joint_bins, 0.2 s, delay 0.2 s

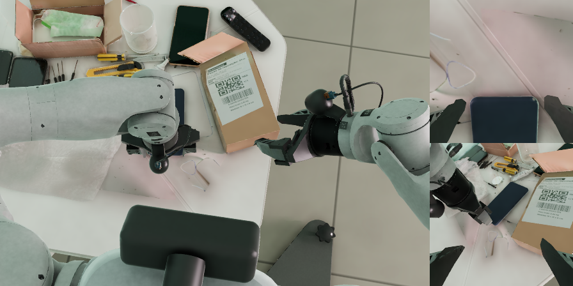R joints -68 -21 53 -120 68 47 25, 346 -84 204, 17 73 -66, 77 -51 -37, 82. L joints 24 -46 9 -106 29 -11 -70, 325 119 39, 0 0 -100, -18 98 0, 82. Camera 3 -36 1105, 32 5 -95, 16 -99 0

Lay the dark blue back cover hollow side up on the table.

128 128 128 128 128 128 128 255 130 127 129 130 130 128 130 255
